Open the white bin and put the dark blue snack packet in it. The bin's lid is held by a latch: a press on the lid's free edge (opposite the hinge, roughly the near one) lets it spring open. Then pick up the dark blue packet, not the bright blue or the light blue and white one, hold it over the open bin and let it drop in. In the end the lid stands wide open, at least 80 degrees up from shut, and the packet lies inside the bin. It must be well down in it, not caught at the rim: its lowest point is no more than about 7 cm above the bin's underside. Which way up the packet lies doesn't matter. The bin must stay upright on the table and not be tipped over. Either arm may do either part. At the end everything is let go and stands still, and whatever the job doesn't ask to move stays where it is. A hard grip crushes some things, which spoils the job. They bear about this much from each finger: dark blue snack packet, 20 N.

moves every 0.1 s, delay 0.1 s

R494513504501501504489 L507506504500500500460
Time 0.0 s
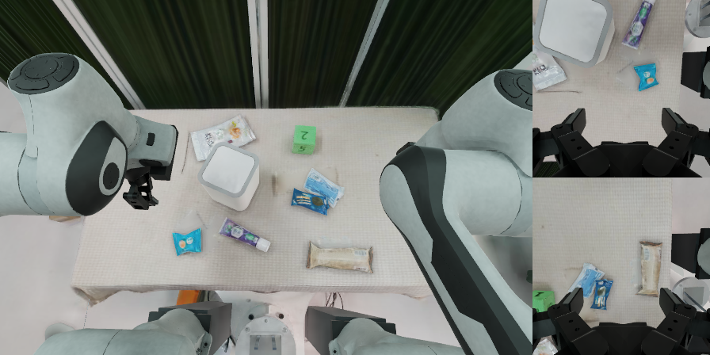C568 R567644298500600500494500400085e561562179 L441644303499600501495501400085e438562184

R489527508501503508489 L514511509500500500460
R487536511501503510492 L519515512500500500460
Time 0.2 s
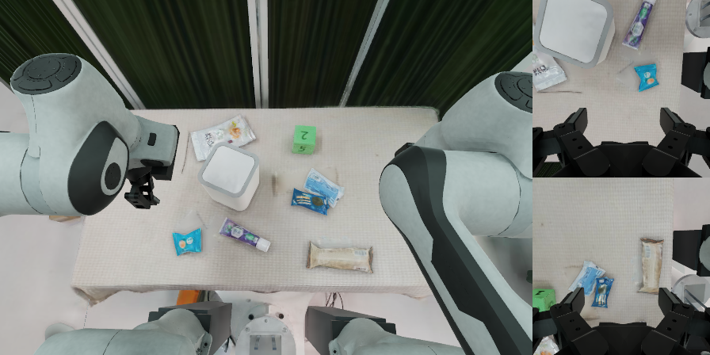C568 R565647298497600501492501400078e562561180 L442645304499600502495502400076e438561185

R487534512502503509500 L518514512499500500460
R486529512503503509500 L516512511499500500460
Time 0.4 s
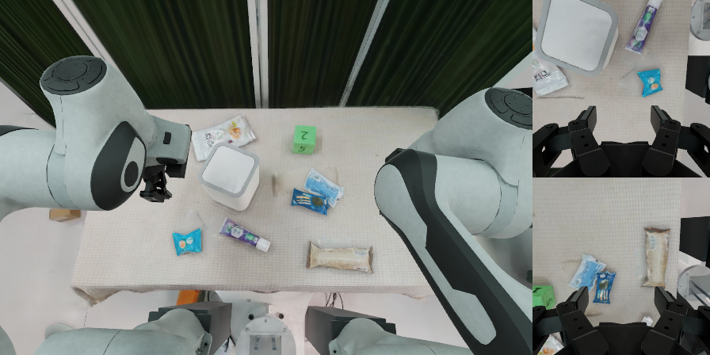C568 R563655300490599502490501401074e563559184 L446648306499600501495501400056e438559189

R486530509502503509500 L517512511500500499460
R487532510501503510500 L517514512500499499460
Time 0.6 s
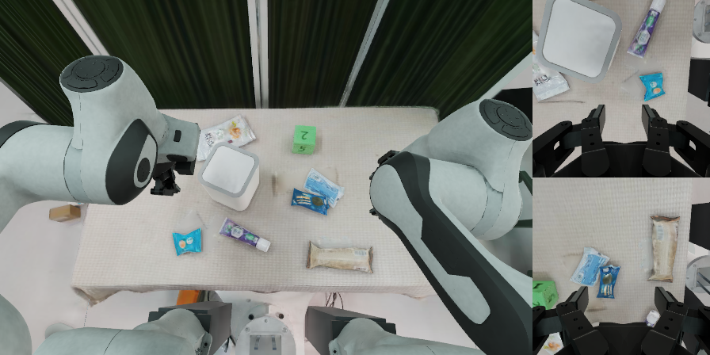C568 R560661302483599504487502401074e564558188 L449651308499600501495501400037e438558192

R487532512502503510500 L517514511500499500468
R487531512502502509500 L517513511499500500478
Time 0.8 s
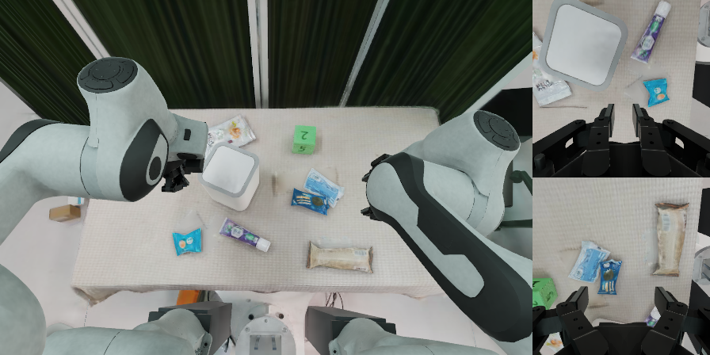C568 R557667304477597505485501401074e566556194 L452654310500600501496501400017e439557196

R487531510502502509500 L518514511500500500488
R487531511502503510500 L515515510
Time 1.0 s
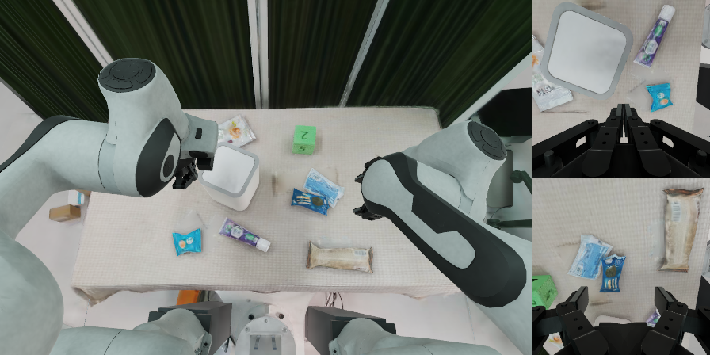C568 R554674306471595506483501401074e568554201 L456656313499600500495500400002e439555200

R488531511502503510500 L515516510
R487532511502503509500 L516516510
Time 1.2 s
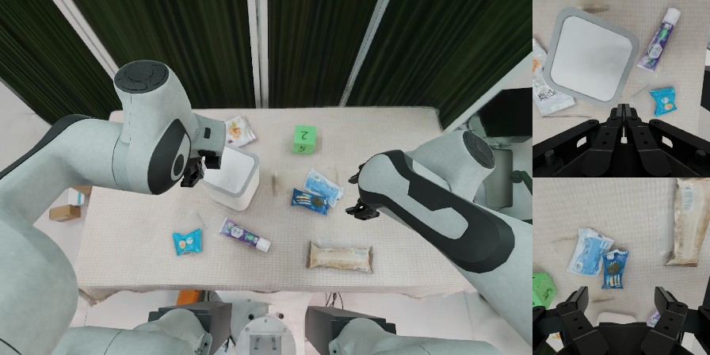C568 R552680308464593508480501402074e569553208 L459659315499600501495501400001e440554204

R486531512502503509500 L515516510
R487529512502503509500 L514515509
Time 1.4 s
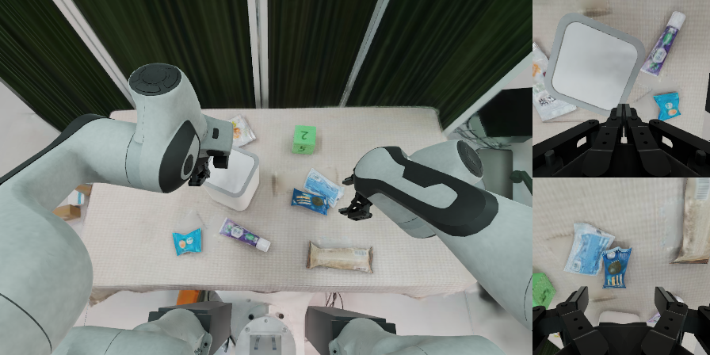C568 R549687310458590510478500402074e568553217 L462663317499600501495501400001e440554208

R493518508502502506500 L509510506
R495513508502501504500 L507507505
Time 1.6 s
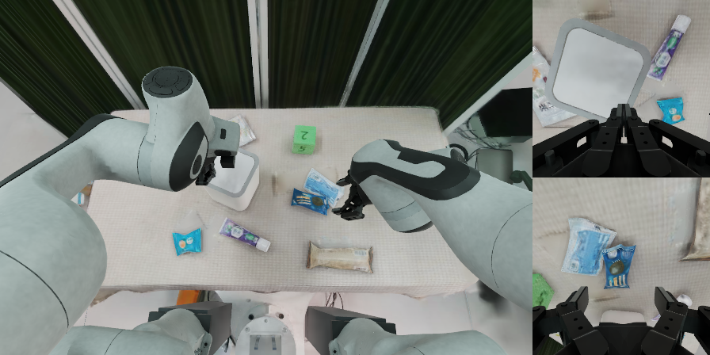C568 R547693312453588511476500403074e567553226 L464666318499600500495500400001e441553212

R494512506501501504500 L506507504
R493516505501501504500 L507509504
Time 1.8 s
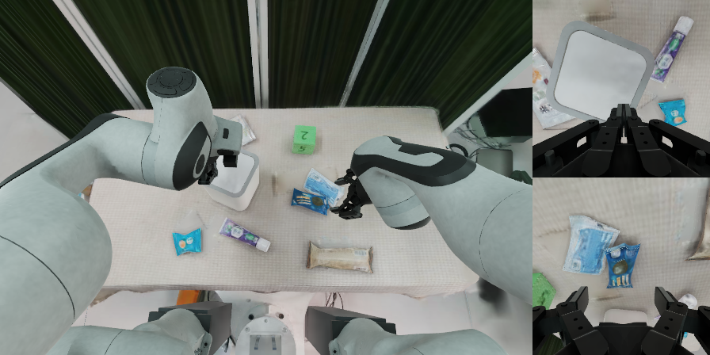C568 R546694313451586513475501403074e566554230 L465667319499600501495501400001e441553214

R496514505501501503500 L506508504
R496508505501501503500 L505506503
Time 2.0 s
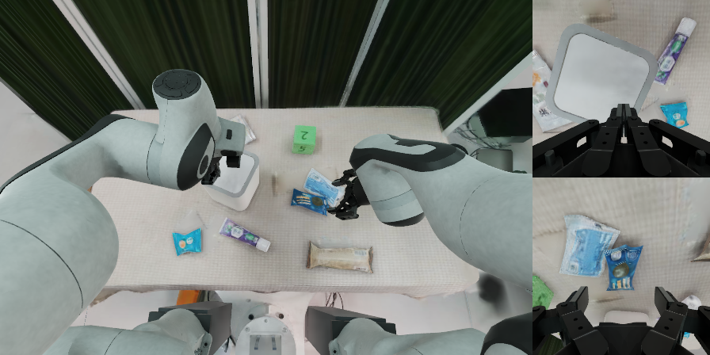C568 R544698314449585514474500403074e564555234 L466669320499600500495500400001e442553216

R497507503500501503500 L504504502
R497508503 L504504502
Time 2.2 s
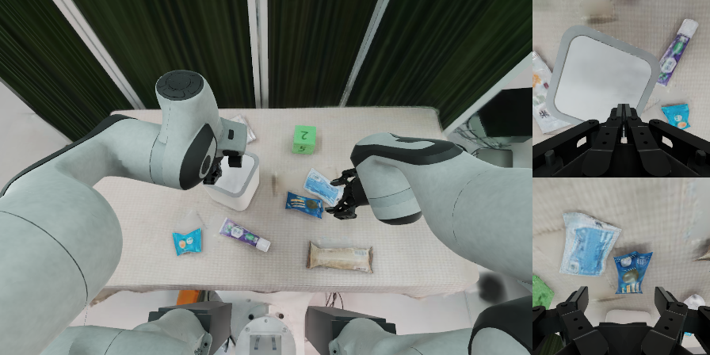C568 R544699314447584514473500404074e563556237 L467670320499600501495500400001e442553217

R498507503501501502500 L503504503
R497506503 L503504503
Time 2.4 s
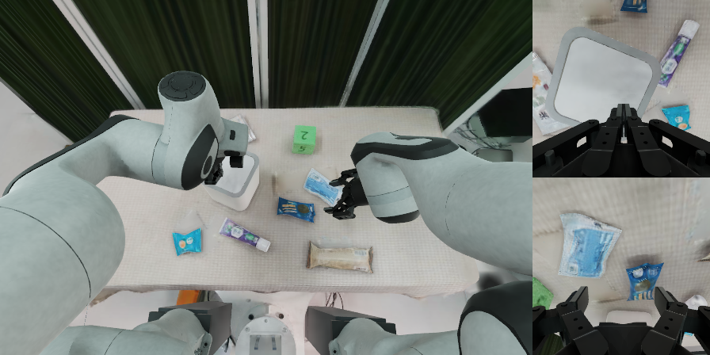C568 R543701315446583515473500404074e562556239 L468670320500600501495501400001e442553218

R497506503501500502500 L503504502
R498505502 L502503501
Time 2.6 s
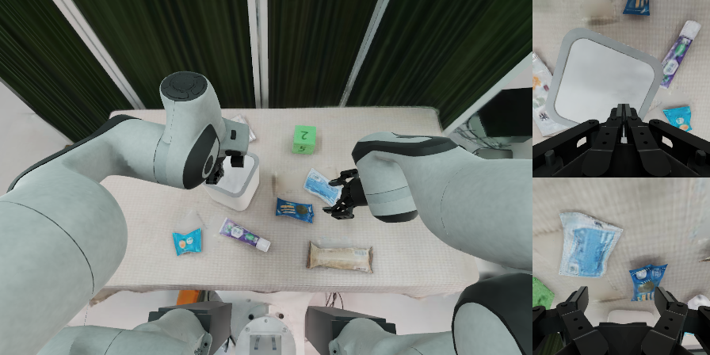C568 R543702315445582516472500404074e561557240 L468671321500600500496500400001e442553219

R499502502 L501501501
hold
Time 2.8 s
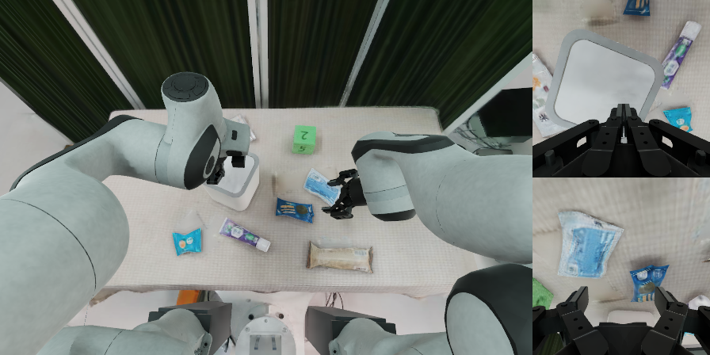C568 R542703315445582516473500404074e561557242 L468672321500600500495500400001e442553219

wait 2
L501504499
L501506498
